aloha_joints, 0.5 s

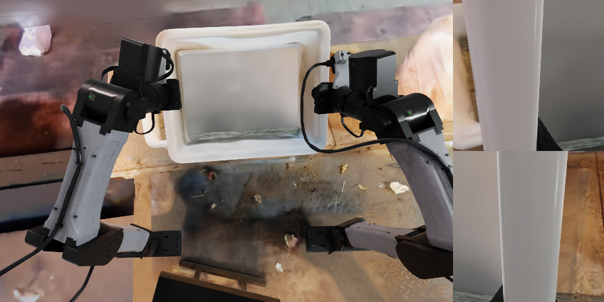R joints 19 82 94 -58 1 13, 363 -190 324, 66 20 -73, 14 -98 -15, 12. L joints -21 91 111 -72 -4 -19, 363 185 339, 59 -14 -80, -5 -99 14, 12. Camera 26 50 856, 33 0 -94, -3 -100 -1
[-0.370, 1.592, 1.935, -1.263, -0.076, -0.340, 0.13, 0.328, 1.438, 1.640, -1.009, 0.024, 0.230, 0.13]

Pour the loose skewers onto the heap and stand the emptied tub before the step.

[-0.110, 1.513, 1.717, -0.758, -0.027, -0.133, 0.00, 0.447, 1.713, 1.726, -0.447, 0.160, 0.147, 0.00]
